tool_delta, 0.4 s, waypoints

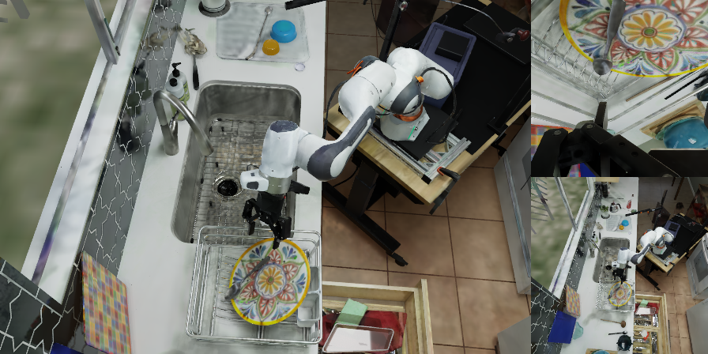R 3 1231 529, -15 81 -56, 76 -27 -59, 89. Camera 1464, 1 86 52, 100 -1 0

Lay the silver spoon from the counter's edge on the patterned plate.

done
